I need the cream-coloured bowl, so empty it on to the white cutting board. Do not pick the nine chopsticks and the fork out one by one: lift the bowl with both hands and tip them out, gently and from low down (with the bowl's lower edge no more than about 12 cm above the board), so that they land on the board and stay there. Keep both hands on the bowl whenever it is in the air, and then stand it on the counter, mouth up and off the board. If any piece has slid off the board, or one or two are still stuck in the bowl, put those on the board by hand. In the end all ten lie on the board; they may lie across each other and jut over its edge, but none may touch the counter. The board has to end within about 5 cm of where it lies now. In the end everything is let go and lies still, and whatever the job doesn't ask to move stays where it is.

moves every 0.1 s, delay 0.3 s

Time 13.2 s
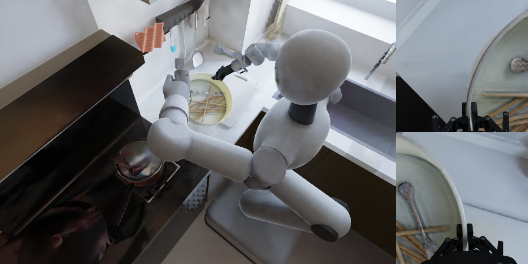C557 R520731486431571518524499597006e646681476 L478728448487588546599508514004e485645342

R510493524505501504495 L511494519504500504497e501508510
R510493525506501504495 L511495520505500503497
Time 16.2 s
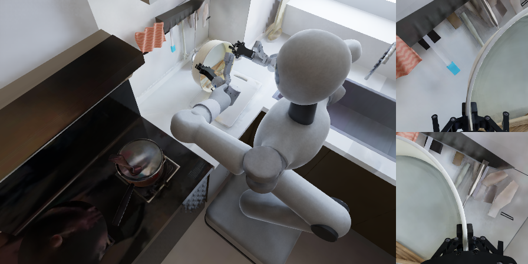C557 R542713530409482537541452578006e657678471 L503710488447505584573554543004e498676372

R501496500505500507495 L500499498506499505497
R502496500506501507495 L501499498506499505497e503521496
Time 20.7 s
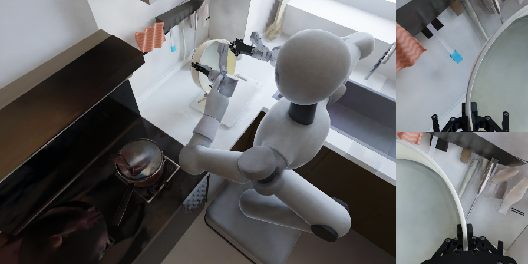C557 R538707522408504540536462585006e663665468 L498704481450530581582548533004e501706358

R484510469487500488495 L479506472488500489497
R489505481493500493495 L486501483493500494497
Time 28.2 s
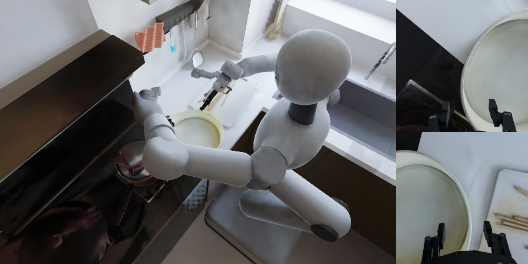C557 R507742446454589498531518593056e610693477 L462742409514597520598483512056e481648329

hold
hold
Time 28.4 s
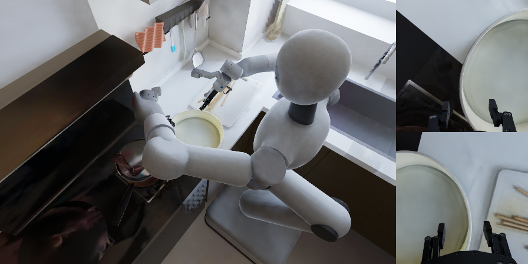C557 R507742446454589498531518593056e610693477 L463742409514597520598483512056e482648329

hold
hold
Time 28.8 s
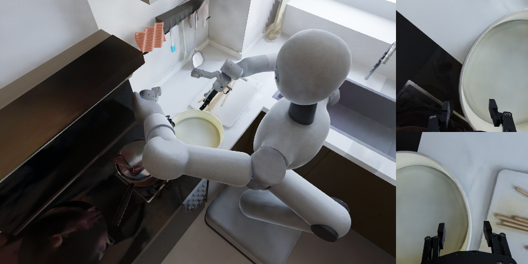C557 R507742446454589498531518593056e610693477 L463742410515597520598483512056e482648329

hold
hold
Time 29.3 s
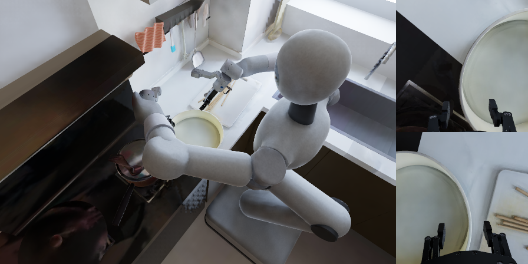C557 R507742446454589498531518593056e610693477 L463742410515597520598483512056e482648329

done
